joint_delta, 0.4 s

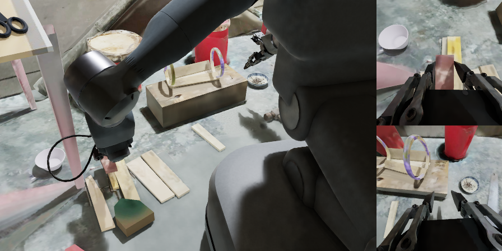R joints -9 54 -62 89 86 -21 33, 549 -48 188, 55 27 -79, 44 -90 0, 44. L joints 104 -35 -22 -81 -68 -3 -6, 267 559 68, 61 16 -78, 26 -97 1, 46. Camera -648 467 921, 75 -16 -64, -21 -98 0

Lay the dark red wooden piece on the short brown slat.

R500500500500500500500501 L499502496500500495498455
